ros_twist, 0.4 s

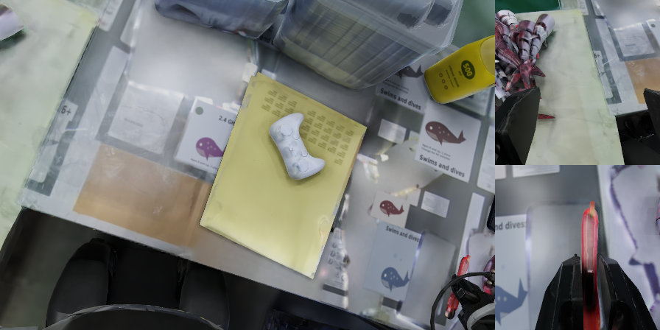R 133 -524 48, 57 -15 -81, -27 -96 -2, 14. L 158 280 202, 74 -32 -59, -36 -93 5, 80. Camera 142 30 704, 18 -22 -96, 14 -96 24

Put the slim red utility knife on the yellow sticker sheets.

right_twist: {linear: {x: -0.002, y: -0.001, z: 0.000}, angular: {x: 0.00, y: 0.00, z: 0.00}}
right_gripper: {position: 0.000}
left_twist: {linear: {x: 0.000, y: 0.000, z: 0.000}, angular: {x: 0.00, y: 0.00, z: 0.00}}
left_gripper: {position: 0.080}
